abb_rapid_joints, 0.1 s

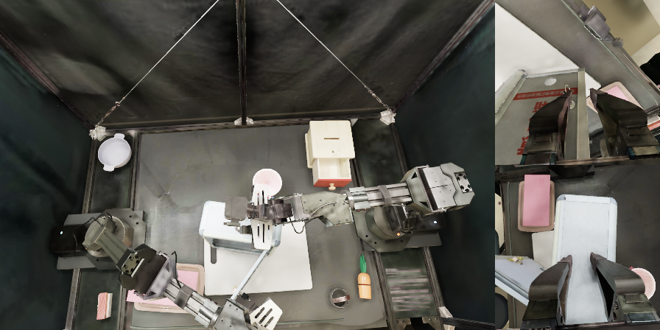R joints 4 3 -8 -6 58 11, -23 33 304, 5 60 -80, 100 -8 0, 24. L joints -32 46 -61 6 112 16, -252 18 187, 14 5 -99, -68 73 -6, 23. Camera -166 22 1066, 37 -3 -93, -6 -100 0
T_ROB_R: MoveAbsJ [4.1,3.2,-7.6,-6.3,58.0,11.5], vmax, fine, tool0;
T_ROB_R: g_MoveTo 23.6;
T_ROB_L: MoveAbsJ [-32.1,46.1,-61.5,5.9,112.2,15.8], vmax, fine, tool0;
T_ROB_L: g_MoveTo 22.6;

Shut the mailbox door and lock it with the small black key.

T_ROB_R: MoveAbsJ [4.2,4.0,-6.7,-6.7,59.0,11.5], vmax, fine, tool0;
T_ROB_R: g_MoveTo 23.4;
T_ROB_L: MoveAbsJ [-28.5,49.0,-67.1,3.2,117.4,13.0], vmax, fine, tool0;
T_ROB_L: g_MoveTo 22.7;
